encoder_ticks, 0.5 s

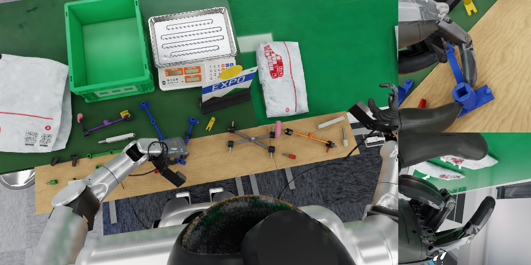R joints 1 -41 -24 -71 46 -10 -23, 386 -626 230, 66 -7 -74, 63 -47 61, 41, tips 70 131 113, 69 153 133, 26 100 80, 23 99 84, 8 124 87. L joints -39 13 -72 -60 -56 -15 -32, 267 75 20, -23 -9 -97, -37 93 0, 17, tips 38 -136 105, 22 -134 144, -11 -109 87, -17 -111 85, -26 -133 88. Camera 155 10 1008, 22 -3 -98, -13 -99 0
2058,1583,1777,1243,2576,1931,1791,41,70,131,113,69,153,133,26,100,80,23,99,84,8,124,87,1604,2199,1227,1365,1416,1875,1682,17,38,-136,105,22,-134,144,-11,-109,87,-17,-111,85,-26,-133,88

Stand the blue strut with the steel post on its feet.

2058,1583,1777,1243,2576,1931,1791,40,70,130,113,69,153,133,26,100,80,23,99,84,8,124,87,1609,2199,1229,1364,1414,1874,1679,37,41,-131,115,23,-139,147,-11,-109,87,-17,-111,85,-26,-133,88
